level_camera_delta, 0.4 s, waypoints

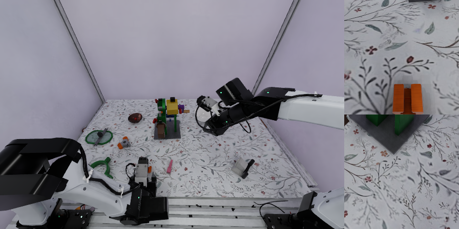R 145 402 368, -38 83 41, 71 -2 70, 48. L -125 571 244, -3 50 87, 100 5 1, 56. Camera 598, -1 67 74, 100 2 0

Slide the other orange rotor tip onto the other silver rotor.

R500500500500500500501 L504511513500500497501
